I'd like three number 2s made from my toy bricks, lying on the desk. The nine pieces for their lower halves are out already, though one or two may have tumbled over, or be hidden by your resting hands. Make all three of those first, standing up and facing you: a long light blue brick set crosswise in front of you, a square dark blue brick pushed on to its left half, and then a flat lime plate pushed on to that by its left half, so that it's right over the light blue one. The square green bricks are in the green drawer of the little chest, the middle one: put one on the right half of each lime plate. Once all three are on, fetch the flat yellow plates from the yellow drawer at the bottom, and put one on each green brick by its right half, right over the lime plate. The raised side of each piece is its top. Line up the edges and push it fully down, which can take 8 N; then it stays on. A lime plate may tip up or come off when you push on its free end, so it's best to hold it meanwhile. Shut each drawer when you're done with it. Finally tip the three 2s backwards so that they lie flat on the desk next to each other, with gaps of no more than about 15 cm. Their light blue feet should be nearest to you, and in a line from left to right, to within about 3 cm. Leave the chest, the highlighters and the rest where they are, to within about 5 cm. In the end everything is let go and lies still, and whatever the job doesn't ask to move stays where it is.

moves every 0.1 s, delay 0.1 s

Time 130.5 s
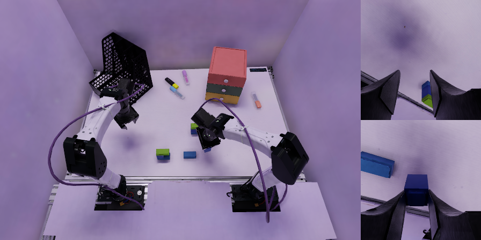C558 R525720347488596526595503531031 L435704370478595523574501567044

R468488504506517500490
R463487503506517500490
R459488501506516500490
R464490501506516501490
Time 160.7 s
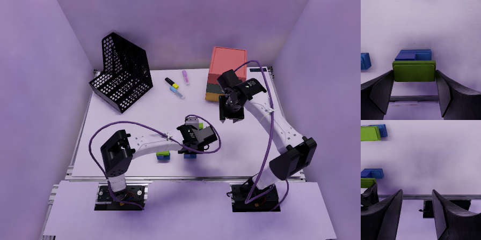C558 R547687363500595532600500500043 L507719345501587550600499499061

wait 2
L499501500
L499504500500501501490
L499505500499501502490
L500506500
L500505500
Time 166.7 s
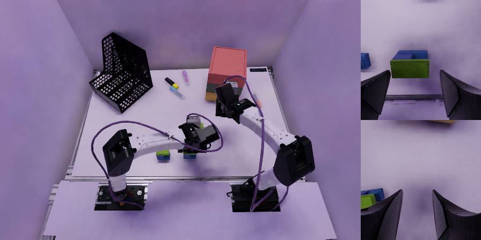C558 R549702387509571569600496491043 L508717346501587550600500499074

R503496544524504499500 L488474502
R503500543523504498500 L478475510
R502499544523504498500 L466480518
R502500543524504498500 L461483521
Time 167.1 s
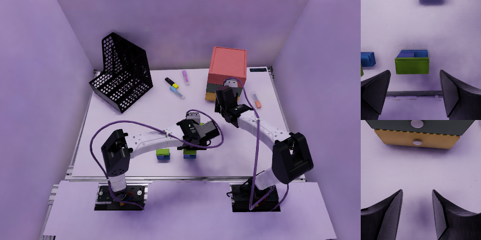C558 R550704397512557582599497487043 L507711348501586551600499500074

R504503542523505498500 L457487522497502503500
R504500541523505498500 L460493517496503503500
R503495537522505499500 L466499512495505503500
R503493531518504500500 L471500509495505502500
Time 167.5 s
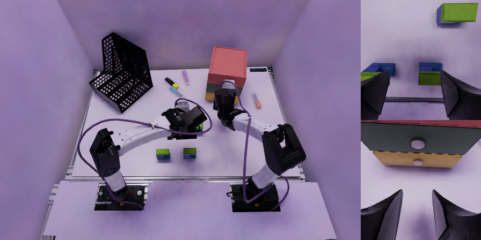C558 R551709407516543589599496484043 L496705358499585553600500503074

R504493524515503500500 L478500506496505501500
R504493520511502500500 L483499504496505500500
R505496516508502500500 L486500503496505499500
R503499511506501500500 L490502500496504499500
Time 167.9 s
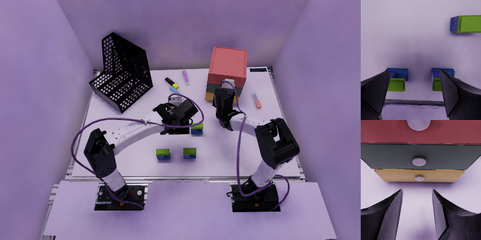C558 R551709413518532593598498482043 L489704362497586552600502503074

R503499508504501500500 L491503498496504499500
R502498506504501500500 L493503498497504499500
R502499505 L492502498497504498500
R502500504 L492501499497503498500
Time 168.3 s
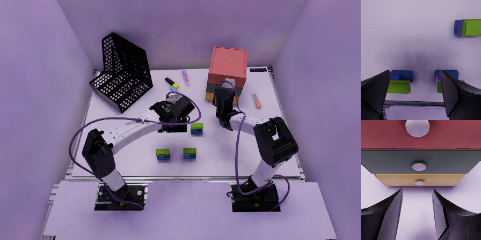C558 R551709415518530594598500481043 L486704364497586551600503501074

R502502504 L492501500497503498500
R502502503 L493501499497503498500
R502501502 L496503497497503498500
L498503495497503498500
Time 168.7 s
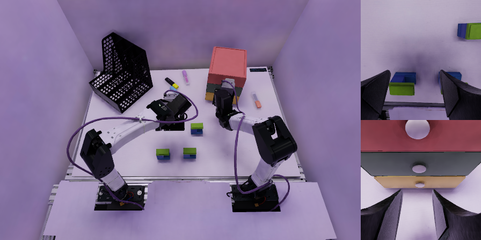C558 R551709416519528594598499481043 L484703366497586551600503501074

L499503494497503498500
L499503494497502498500
L499503494497502498500
L499503494497502498500
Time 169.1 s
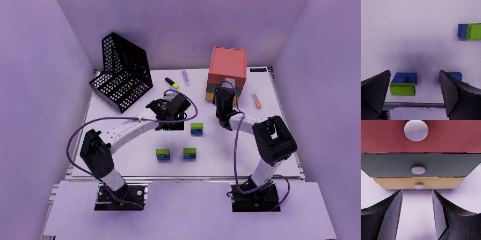C558 R552709416519528594598499480043 L484703366498586551600502501074

L499503494497502498500
L500502496
L501501498
hold
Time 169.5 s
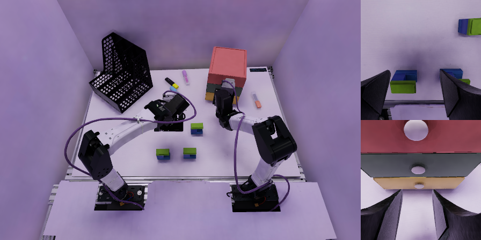C558 R552709416519528594598499480043 L483704364500587549600501499074

hold
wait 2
R502500503
R504499507
R504499511
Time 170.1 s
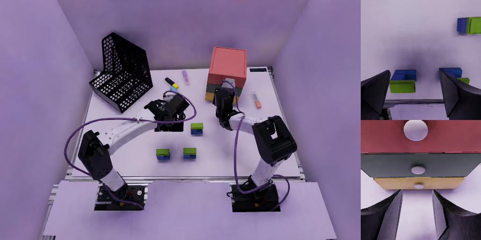C558 R552709416519528594598499480043 L484704364501587549600500499074

R503498514
R498497513
R495492515501497500500
R494490516502496501500
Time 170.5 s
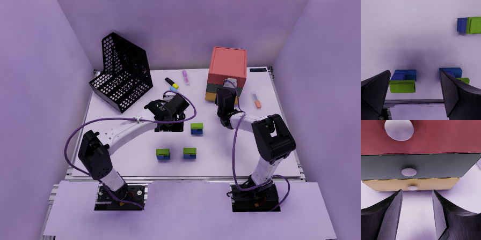C558 R555711417522529593597498478043 L484704364501587549600500499074

R494490517501496501500
R495492517501497501500
R494491517501497501500
R493492515501497501500
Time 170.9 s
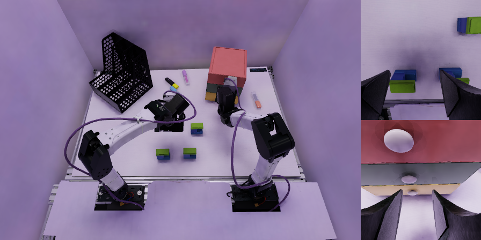C558 R556710420522529593598498478043 L484704364501587549600500499074

R493492512501497501500
R494493509501497501500
R494492508501497501500
R494492508501497501500
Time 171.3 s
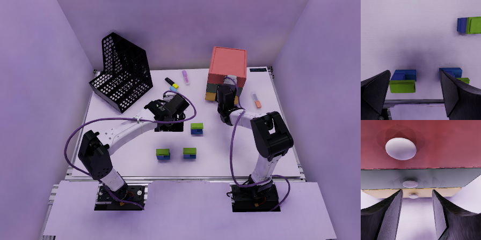C558 R556710422521529593598498479043 L484704364501587549600500499074

R494493507
R496496504
R498500501500499500465
R499502500500500500465
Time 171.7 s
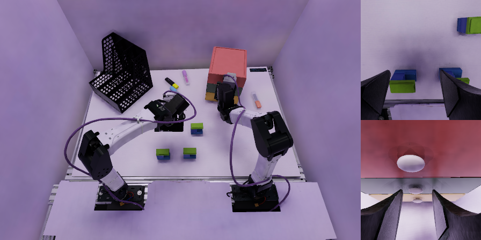C558 R554708424519528594598499481039 L484704364501587549600500499074

R500501500500500500474
R501501500500501500488
R501501500500501500488
R501501500500501500488
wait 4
R497500490
R494500481500500500490
R491500467
R492501453
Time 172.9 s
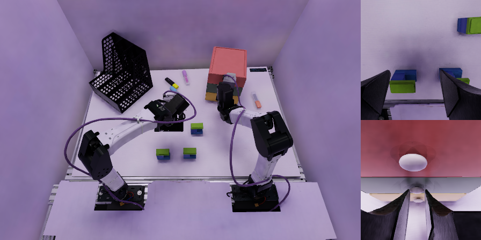C558 R554708423519528594598499481021 L484704364500587549600500499074

R490500444
R490500443
R490500444
R491499445
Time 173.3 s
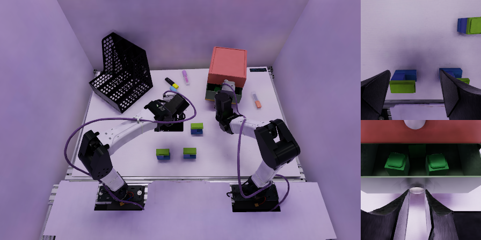C558 R551708410519528594598499480021 L484704364500587549600500499074

R494499459
R495499462
R495498466
R496499465
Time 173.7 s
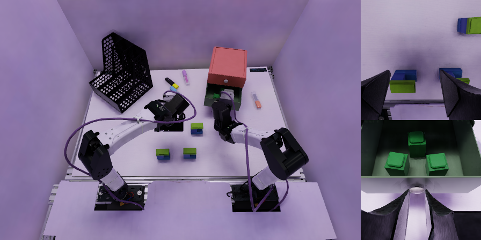C558 R548708399520528594598499480021 L484704364500587549600500499074

R496498467
R497498472
R498498475
R499498478
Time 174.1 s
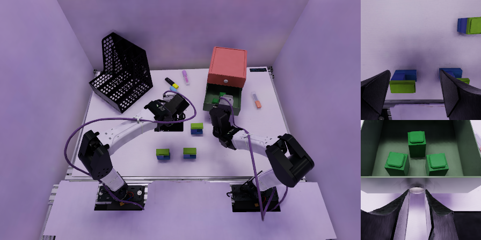C558 R547708391520528594598498480021 L484704364500587549600500499074

R500498482
R500498483
R500498483
R500498482
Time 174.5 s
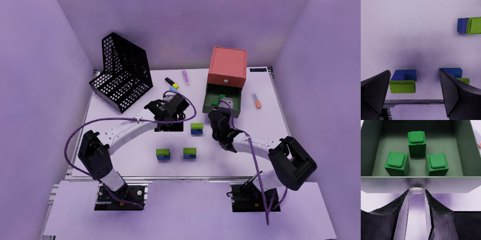C558 R546708388520528594598498480021 L484704364500587549600500499074

R500497482
R501498486
R502498489
R502497491
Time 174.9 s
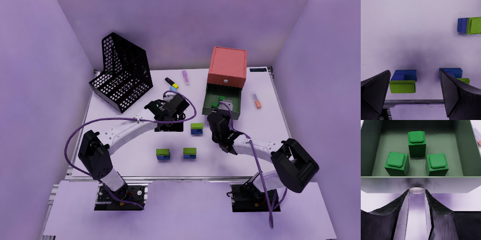C558 R545708386520529594598498480021 L484704364500587549600500499074

R502497491
R502498491
R502498491
R502498493
R501498496
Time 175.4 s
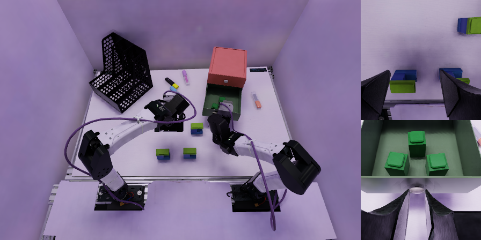C558 R546708384519529594598498481021 L484704364500587549600500499074

R501497499
R500497500
R500497501
R500498501
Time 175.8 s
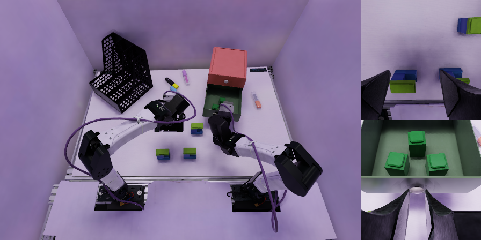C558 R546708383519529594598498481021 L484704364500587549600500499074

R500498501
R500498501
R500498501
R500498501
R500498501
R500498501
R500498501
R500498501
R500498501
R500498501
R500498501
R500498501
R500498501
R500498501501500500516 L495502496496504495460
R500498501501500500516 L491504491491508489460
R500498501501500500514 L486506486487511484460
R500504499 L485507479485514480464
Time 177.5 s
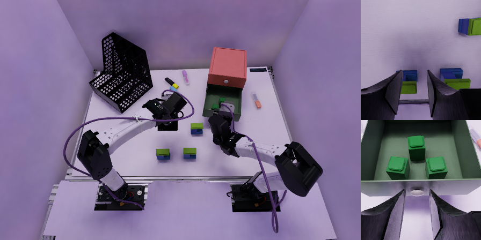C558 R546706384520526595598501479035 L481705365503589546600497499034

R499499491493498498500 L490504476485517477469
R499491484489498499500 L495503475485519476485
R499476487483497500500 L498504476486520476500
R499464494479496503500 L499504475487520477500
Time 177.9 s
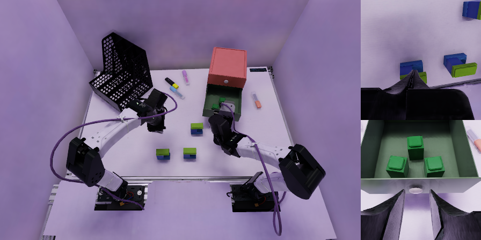C558 R546703382519528594598499480036 L474706362521592532598480494000

R500473498477496502500 L501503476489518479500
R505485502471495500500 L501501476490518479500
R507496504467494499500 L501500476490517479500
R505501505468493499500 L500500476490516481500
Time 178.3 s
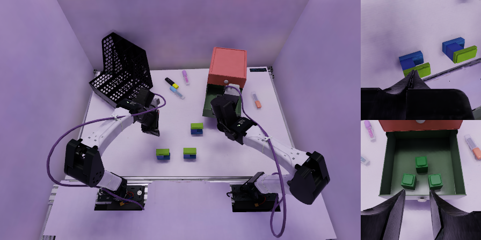C558 R545685385516538591598503481036 L470708359538591519593464487000

R505510513468493500517 L498501474489516480500
R505520517467492501517 L497503471487517479500
R504523517470493501513 L498505471486515481500
R503525518471492502500 L497507469484516480500
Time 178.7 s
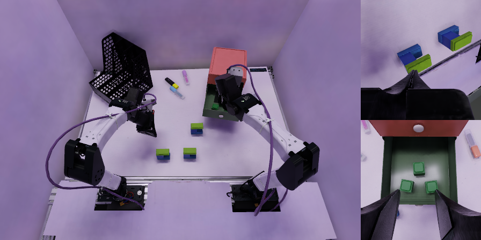C558 R548680394514556581598501482052 L467708358551585511585451482000

R502523514473491503500 L498507467483517478500
R500518509478492503500 L500504470486514480500
R500522505482493503500 L500504468485514479500
R498529497484494502500 L502503466484515476500
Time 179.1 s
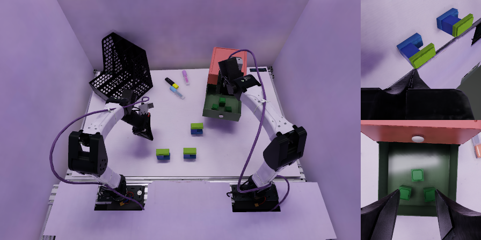C558 R550682402511569571599500485052 L463711355561579496577439480000

R497524496487495502500 L508504467484514476500
R497518497490497502500 L512505471484511478500
R498512497492497502500 L518500474488509480500
R498508496493498502500 L518496478491506482500
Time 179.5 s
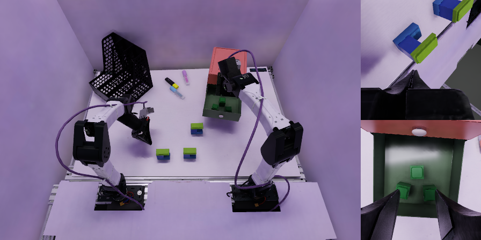C558 R550687402509574566599499488052 L462715351569569481566428479000

R498507497494498502500 L518496479492504485500
R499508497494498502500 L518496480492502488500
R499509497494499501500 L518497480493501490500
R500508497495499501500 L518499482493501491500
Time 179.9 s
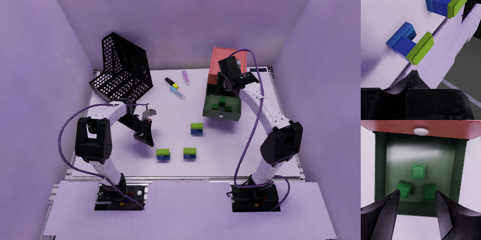C558 R550687402507576565599500489052 L464716349572565476561424478000

R499504498 L516498485494500491500
L514496487494499491500
L512495488494498492500
R500498501 L511494487493498492500
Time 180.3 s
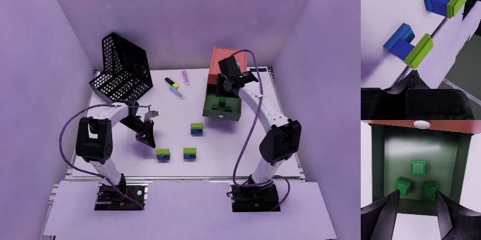C558 R549689401506579561600500490052 L466717348573564475560423477000

R500498501 L511494487493498492500
L510493487493499492500
L509493488494499493500
L508492493496499494500
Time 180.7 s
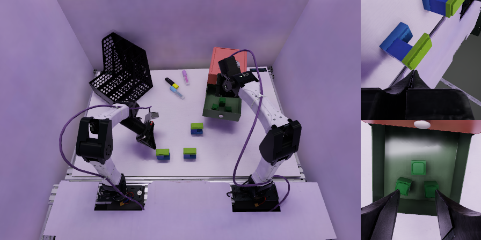C558 R549689401506579561600500490052 L467717346574562474558421479000

L505493495497499495500
L503495497498499497500
L501496498
L500498499
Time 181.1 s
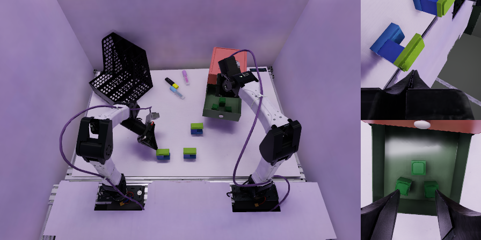C558 R549689401506579561600500490052 L469716345577557473554418482000

L499499499
hold
hold
hold
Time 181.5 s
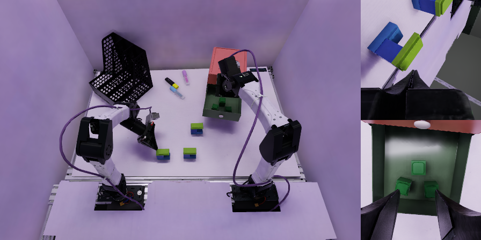C558 R549689401506579561600500490052 L469716345578557472554418483000

R501509505 L499502499
R502520509 L499504498
R503532511 L499506497
R505541510 L500506499
R504536508 L500505501
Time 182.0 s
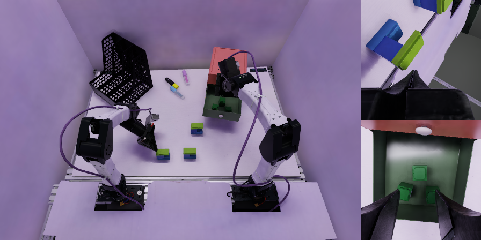C558 R549692403506577563599501490052 L469716343578556471554417485000

R502532509 L501504504504500500500
R501529508 L501503504504501500500
R502528505 L501502505504501500500
R502529503497499498500 L501501504504501500500
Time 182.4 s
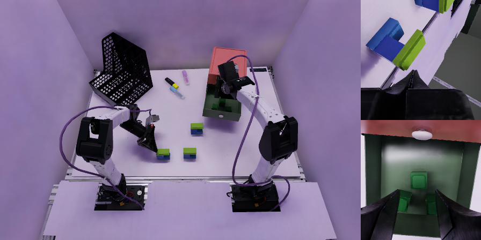C558 R550698406506577564599502489052 L469717343578556471555417486000

R502528502497499498500 L500502504504501500500
R502527501496499498500 L500501504504501500500
R502524499496499498500 L500501504503500500500
R503523499496499499500 L500500503
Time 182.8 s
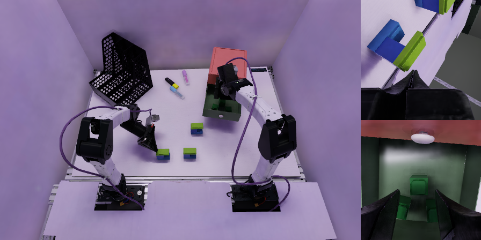C558 R550701408506576565599502489052 L469717343578556472554417484000

R503524498496499499500
R503526499496499499500
R503525498496499498500
R502523498495499498500
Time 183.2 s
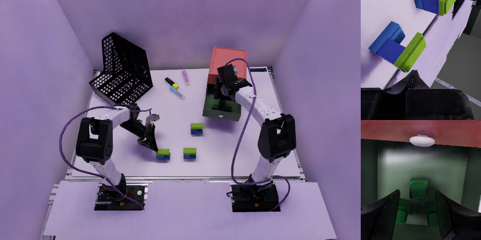C558 R550703409506576565599502489052 L469717344578557473554418483000

R502520496495499498500
R502518496495499499500
R502516496496499499500
R502516496496499499500
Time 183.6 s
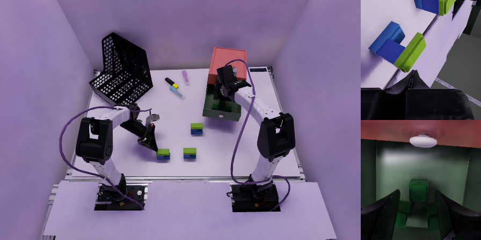C558 R550705409506576565599501489052 L469717344578557473554418483000

R502515496496499499500
R502513496496499499500
R501507497
R499501498
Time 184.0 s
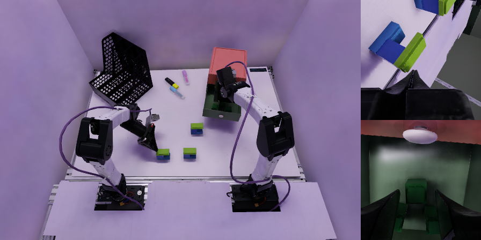C558 R551708408507578562599499489052 L469717344578557473554418483000

R499499499
R499498499
hold
hold
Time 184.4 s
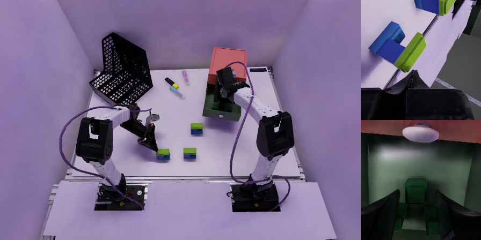C558 R551709408507578562599500490052 L469717344578557473554418483000

hold
hold
hold
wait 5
R500498501
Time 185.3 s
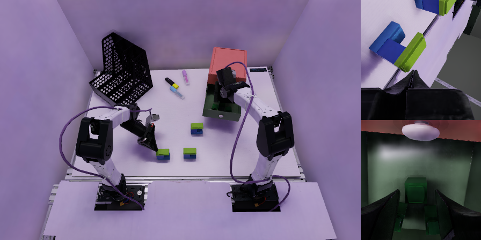C558 R551709408507579561599500490052 L469718344578557473554418483000

R500498501
R499498501
R500498501
R500498501501500500465
R499498501501500500465
R500498501501500500474
R500498501501500500488
